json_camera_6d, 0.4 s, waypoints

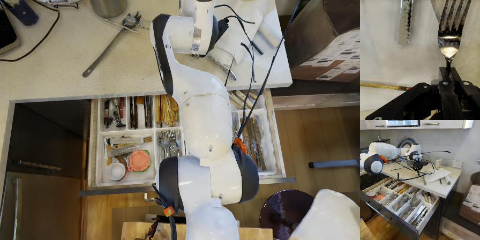R 16 -298 935, -12 9 99, -63 76 -15, 6. Camera 858, 0 -28 -96
{"arm": {"position": [0.016, -0.298, 0.935], "rotation": [0.769, 0.638, 0.033, -0.627, 0.764, -0.149], "gripper": 0.006}}

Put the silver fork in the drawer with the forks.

{"arm": {"position": [0.013, -0.288, 0.895], "rotation": [0.771, 0.637, 0.026, -0.625, 0.764, -0.161], "gripper": 0.000}}
